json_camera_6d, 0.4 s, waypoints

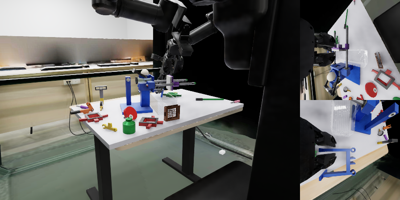R 41 -56 1227, -44 89 11, -28 -25 92, 27. L 107 -145 980, -11 71 70, -98 6 -21, 24. Camera 313, 0 -96 -26
{"right": {"position": [0.041, -0.056, 1.227], "rotation": [-0.851, -0.377, -0.365, -0.284, -0.254, 0.925], "gripper": 0.027}, "left": {"position": [0.107, -0.145, 0.980], "rotation": [0.192, 0.702, -0.686, -0.975, 0.059, -0.212], "gripper": 0.024}}

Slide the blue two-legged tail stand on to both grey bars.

{"right": {"position": [0.039, -0.050, 1.228], "rotation": [-0.849, -0.375, -0.371, -0.292, -0.252, 0.923], "gripper": 0.000}, "left": {"position": [0.107, -0.145, 0.980], "rotation": [0.193, 0.702, -0.685, -0.975, 0.059, -0.214], "gripper": 0.026}}
